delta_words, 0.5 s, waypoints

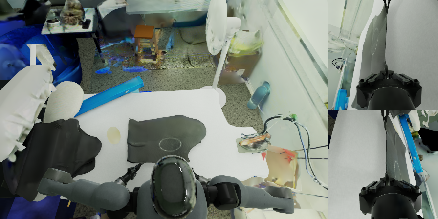R 100 1376 372, -62 42 67, -2 -85 52, 9. L -178 1379 376, 55 42 72, 2 86 -52, 8. Camera 1412, -1 86 51, 100 1 0

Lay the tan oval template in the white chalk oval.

R left 1 tipaway 0 open 31 L up 1 tipaway 0 open 32
